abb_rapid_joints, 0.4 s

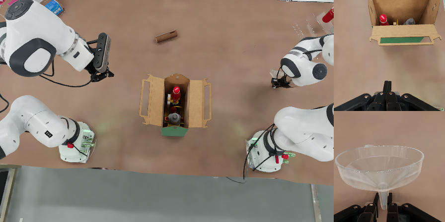R joints -41 12 37 -150 128 189 -122, 345 -620 24, 23 -3 -97, -20 -98 -2, 16. L joints -39 -57 -5 -149 -19 106 52, 184 255 413, 0 -34 -94, -100 1 0, 0. Camera -145 23 1114, 26 0 -96, 5 -100 1
T_ROB_R: MoveAbsJ [-41.4,12.0,37.4,-150.4,127.6,188.6,-122.1], vmax, fine, tool0;
T_ROB_R: g_MoveTo 16.1;
T_ROB_L: MoveAbsJ [-39.1,-56.8,-5.5,-149.2,-19.5,105.8,52.4], vmax, fine, tool0;
T_ROB_L: g_MoveTo 0.0;

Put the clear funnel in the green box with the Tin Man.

T_ROB_R: MoveAbsJ [-90.8,8.4,83.9,-146.8,154.3,197.3,-155.3], vmax, fine, tool0;
T_ROB_R: g_MoveTo 0.0;
T_ROB_L: g_MoveTo 0.2;
